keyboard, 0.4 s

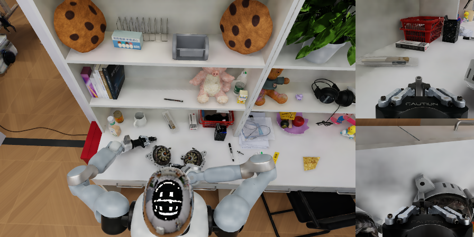R -38 1316 544, -46 70 54, -86 -50 -10, 10. L -148 1335 744, 84 34 43, 46 1 -89, 12. Camera 1368, 1 82 57, 100 -1 0

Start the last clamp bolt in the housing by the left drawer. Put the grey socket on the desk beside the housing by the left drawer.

R> z13 L> s1 z18
